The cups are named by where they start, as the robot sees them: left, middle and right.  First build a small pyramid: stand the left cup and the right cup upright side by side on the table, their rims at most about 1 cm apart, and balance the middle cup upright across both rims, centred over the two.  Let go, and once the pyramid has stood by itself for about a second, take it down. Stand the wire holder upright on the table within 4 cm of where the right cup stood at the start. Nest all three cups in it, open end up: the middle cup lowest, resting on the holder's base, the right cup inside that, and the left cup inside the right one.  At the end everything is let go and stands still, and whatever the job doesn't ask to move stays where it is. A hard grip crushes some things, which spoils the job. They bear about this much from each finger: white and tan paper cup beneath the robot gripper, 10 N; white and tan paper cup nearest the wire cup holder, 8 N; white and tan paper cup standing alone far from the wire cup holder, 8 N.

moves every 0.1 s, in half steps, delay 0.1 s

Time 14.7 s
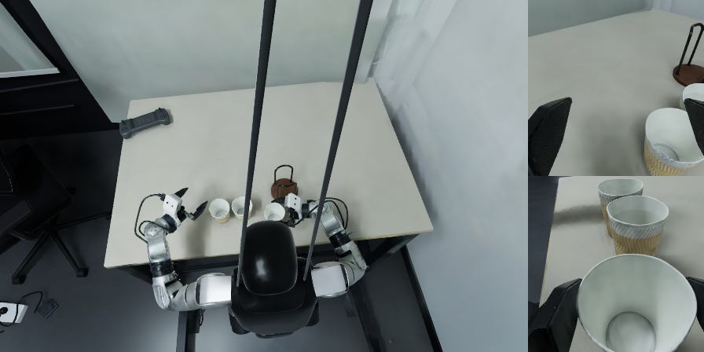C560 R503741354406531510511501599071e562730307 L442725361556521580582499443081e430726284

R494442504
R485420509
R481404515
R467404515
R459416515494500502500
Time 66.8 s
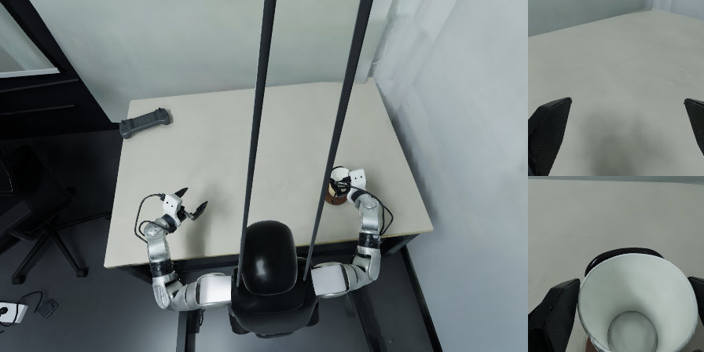C560 R564733383467533589594503534078e570725302 L442725361556521580582499443081e430726284

R504452500506500498500
R506434496506500498500
R506426495508500501500
R525446486508500501500
R540466479510502501500
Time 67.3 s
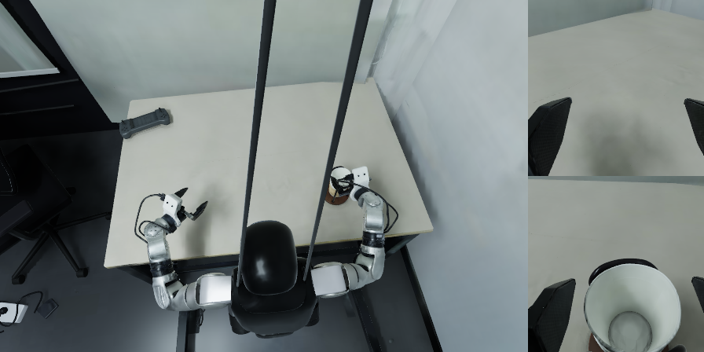C560 R565726381467534588594502534082e572722301 L442725361556521580582499443081e430726284

R563472467512502501500
R577466462516504503500
R571462468516504501500
R554464476516504501500
R531468488512502499500
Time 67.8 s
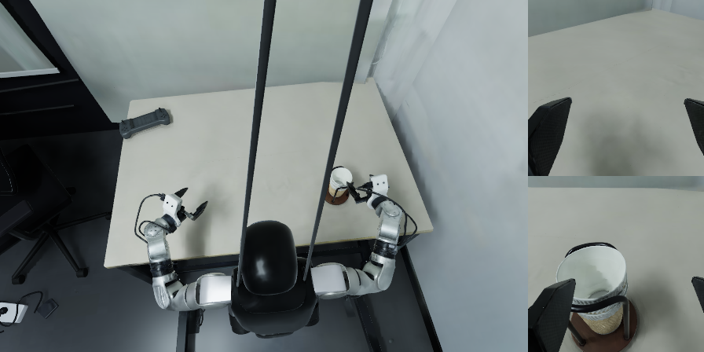C560 R578724374469529590595503532082e575721295 L442725361556521580582499443081e430726284

R516476495508502499500
R506480500506500498500
R504484500
R502486502
R504484502
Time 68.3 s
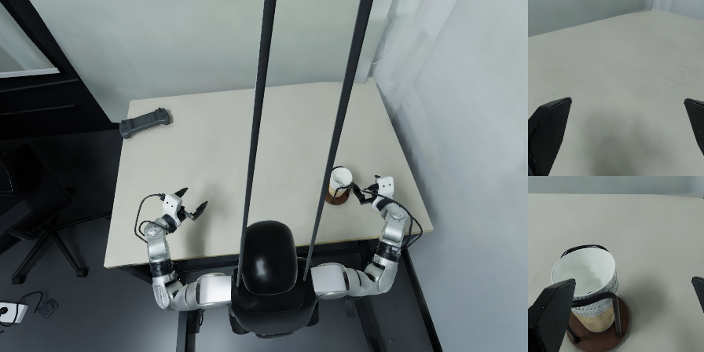C560 R581722372469527591595503531082e575720294 L442725361556521580582499443081e430726284

R502488502
R502492500
R500496500
hold
hold
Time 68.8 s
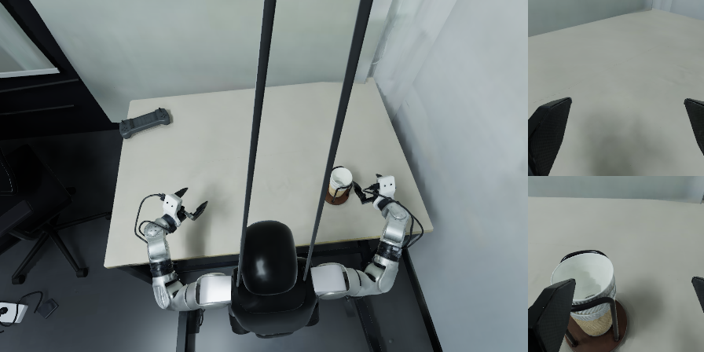C560 R581721372469525592595502531082e576720294 L442725361556521580582499443081e430726284

hold
hold
hold
hold
hold
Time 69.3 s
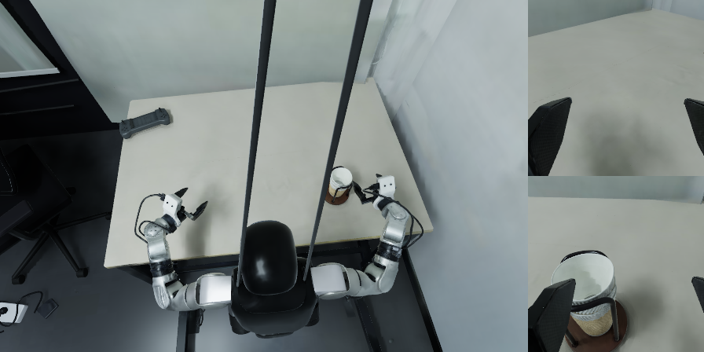C560 R581720372469525592595502531082e576720294 L442725361556521580582499443081e430726284

hold
hold
hold
hold
hold
